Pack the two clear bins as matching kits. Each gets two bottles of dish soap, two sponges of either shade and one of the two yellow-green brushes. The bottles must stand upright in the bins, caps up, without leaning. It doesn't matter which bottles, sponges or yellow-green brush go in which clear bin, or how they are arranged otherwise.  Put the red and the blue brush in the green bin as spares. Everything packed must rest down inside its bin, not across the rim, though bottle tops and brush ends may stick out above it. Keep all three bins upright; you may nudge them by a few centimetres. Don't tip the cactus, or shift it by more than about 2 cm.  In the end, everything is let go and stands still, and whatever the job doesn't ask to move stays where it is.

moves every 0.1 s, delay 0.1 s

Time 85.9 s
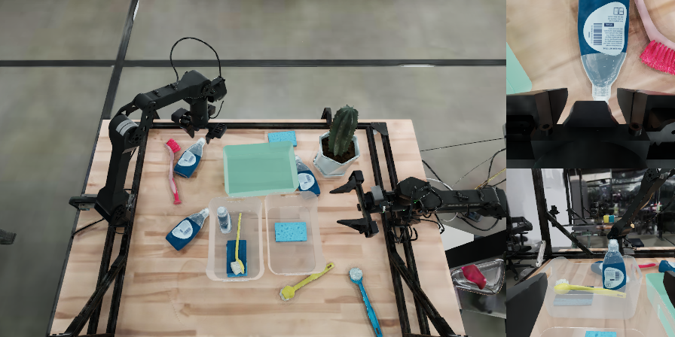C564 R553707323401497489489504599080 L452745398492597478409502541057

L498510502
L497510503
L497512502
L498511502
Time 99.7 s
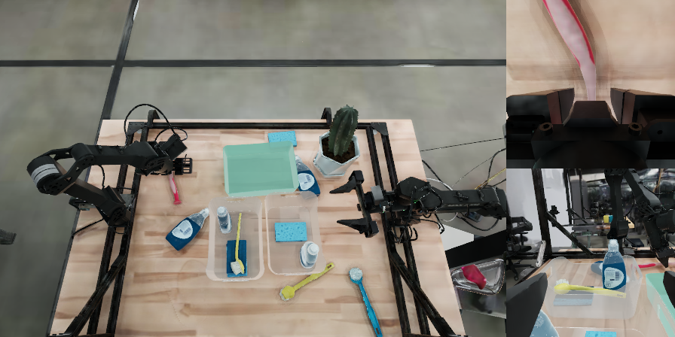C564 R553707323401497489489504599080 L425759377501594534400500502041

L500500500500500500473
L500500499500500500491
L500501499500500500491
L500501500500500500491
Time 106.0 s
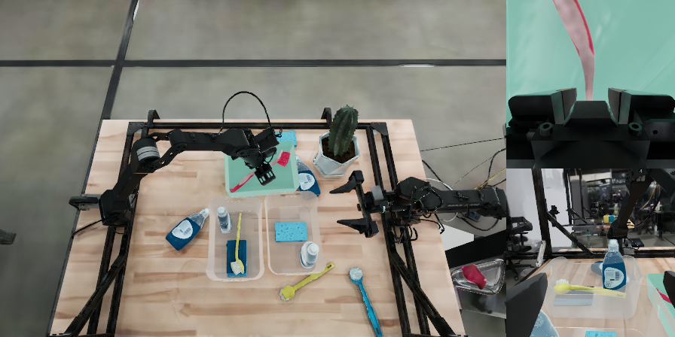C564 R553707323401497489489504599080 L509754378534593513452506588036

L519447528483473484500
L516441530481473482500
L511441528481474483500
L506446525483478485500
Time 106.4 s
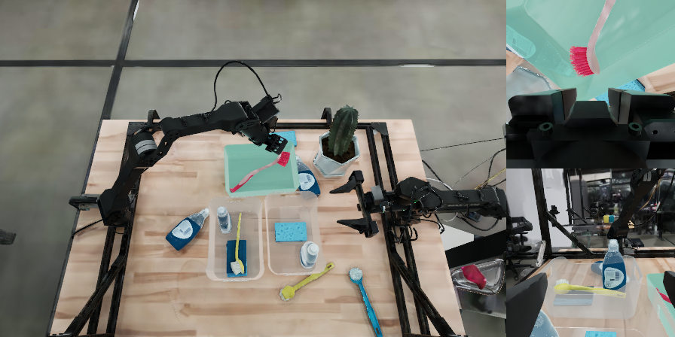C564 R553707323401497489489504599080 L516733390550586508428536560036

L503457519486483488500
L501473510491490493500
L500489504496496497500
hold
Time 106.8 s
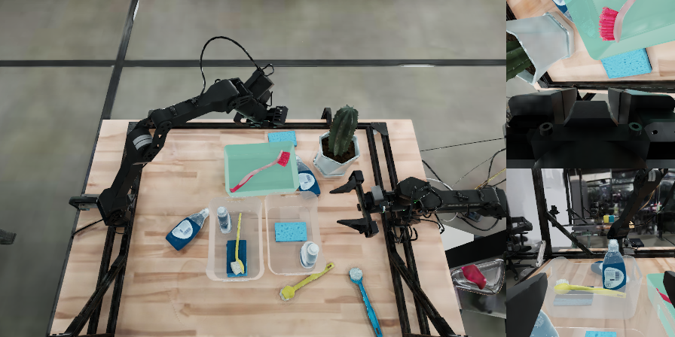C564 R553707323401497489489504599080 L517718396560579507424554536036

L501502499
hold
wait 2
L504519508495496499500
L509561523484486498500
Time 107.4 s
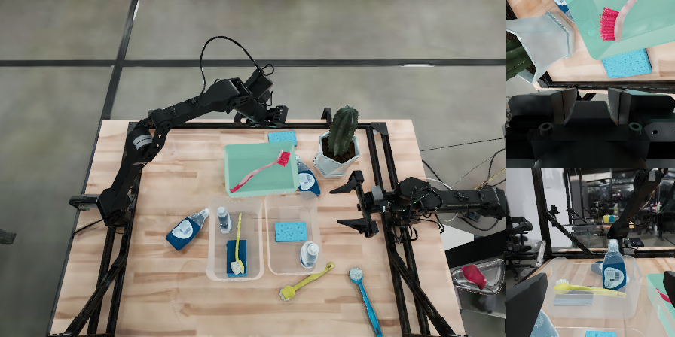C564 R553707323401497489489504599080 L518719397561579507424555535036

L508596532474478498500
L502586526477481498500
L499542511489491499500
L501506502
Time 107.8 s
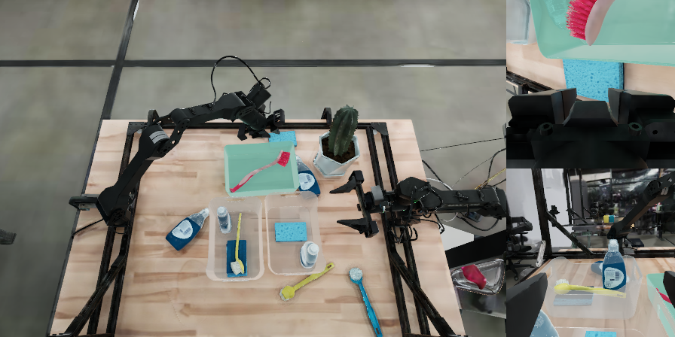C564 R553707323401497489489504599080 L519748406561579501421561501036

L501497500
hold
hold
hold
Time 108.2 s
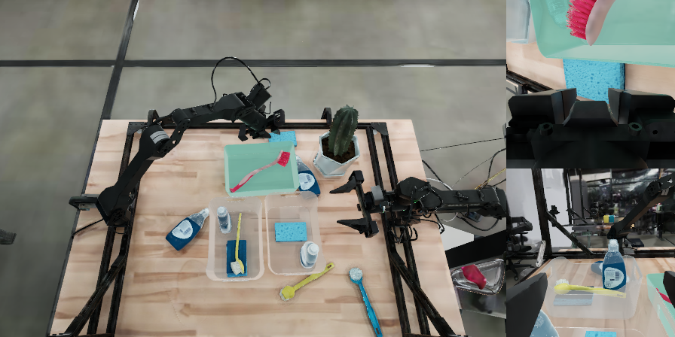C564 R553707323401497489489504599080 L519749406562579500421562500036

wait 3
L500506500500500500464
L501512500500500500464
L501510500500500500477
L501510500
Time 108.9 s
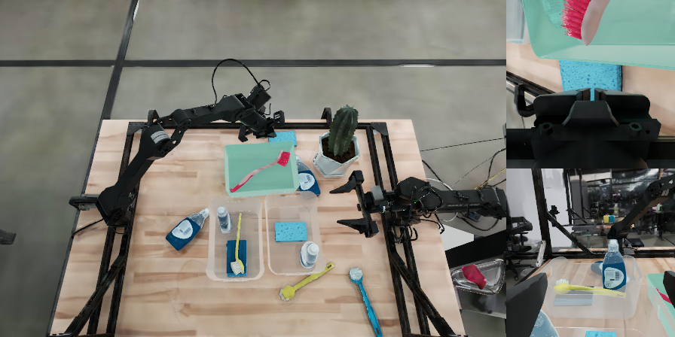C564 R553707323401497489489504599080 L519752406562579501421562499001

L500513500
L500511500
L501510499
L501509499
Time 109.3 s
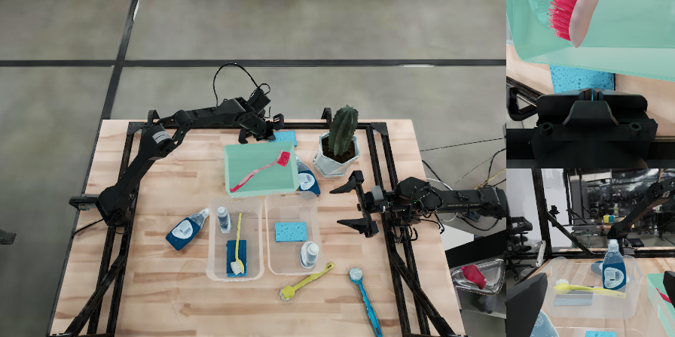C564 R553707323401497489489504599080 L519756406562579501421562500000

L494507501
L488505502
L489503501
L489503501
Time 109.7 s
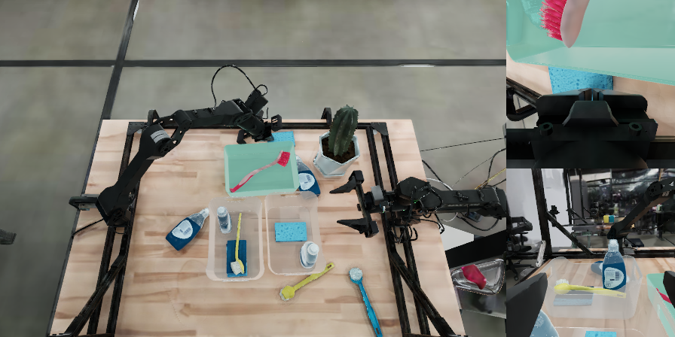C564 R553707323401497489489504599080 L518757406562578501422562500000

L486502500
L484503501
L485503501
L486502500
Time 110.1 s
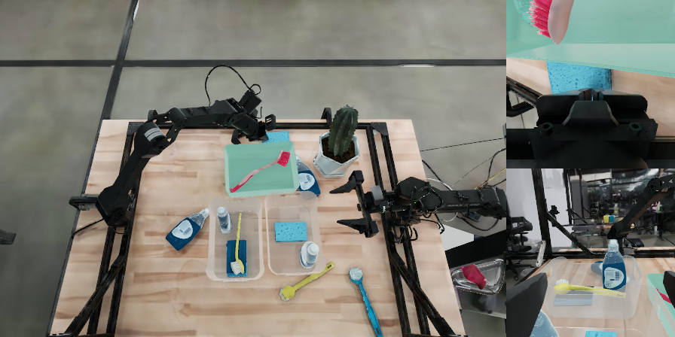C564 R553707323401497489489504599080 L512757407563578501422563500000

L485503499
L484503499
L484502500
L490503499
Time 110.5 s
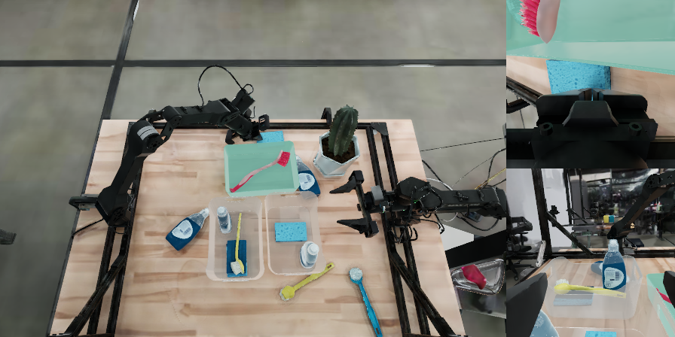C564 R553707323401497489489504599080 L506757407563578501422563500000

L490503499
L487503499
L484503498
L484503498
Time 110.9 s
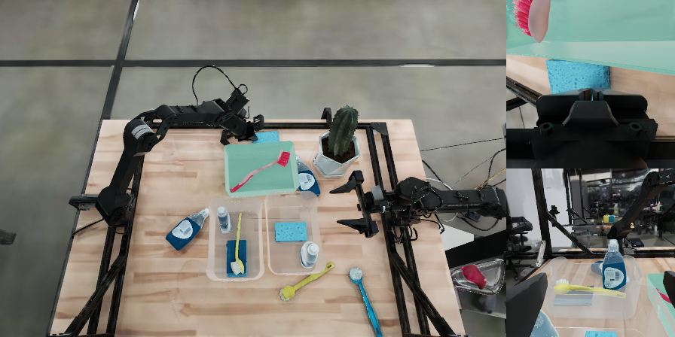C564 R553707323401497489489504599080 L502757406563578501422563500000

L491502499
L490503500
L487503501500500502500
L485502501
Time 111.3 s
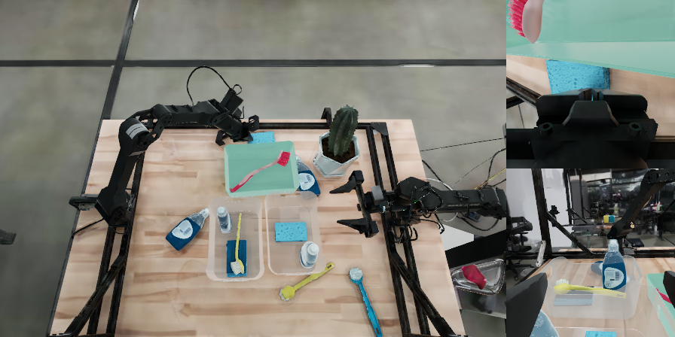C564 R553707323401497489489504599080 L498757406563578500422563500000

L485501501
L489502501
L490503500
L487503500
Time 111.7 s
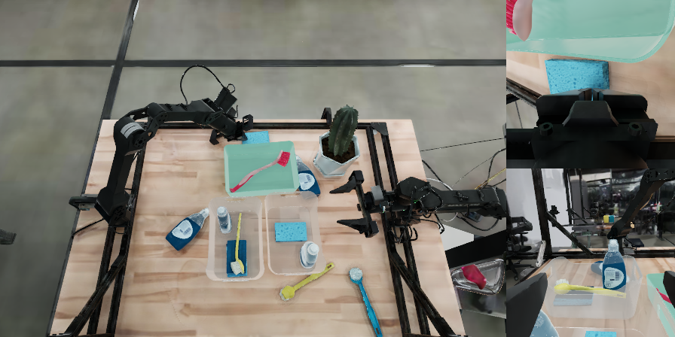C564 R553707323401497489489504599080 L493757407562578500422562500000

L484502500
L483503500
L490503499
L490502499
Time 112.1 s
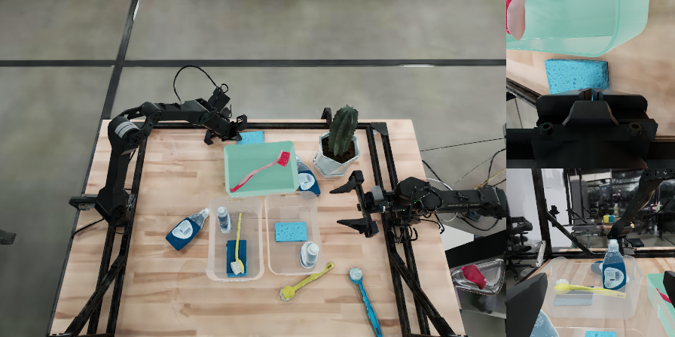C564 R553707323401497489489504599080 L487757407562578500422562500000

L487502499
L484503499
L485503499
L490502498
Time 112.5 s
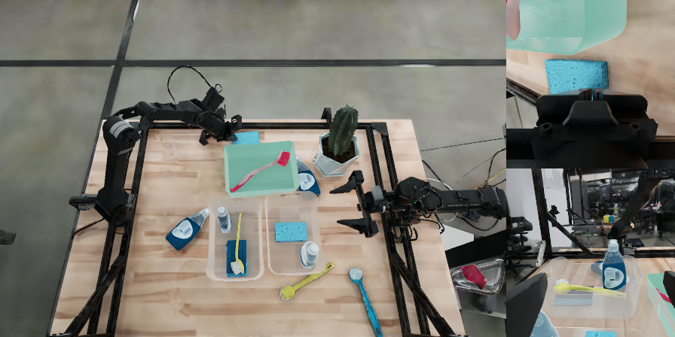C564 R553707323401497489489504599080 L483757406562578500422562500000

L489503499
L487503500
L485502500
L485502500
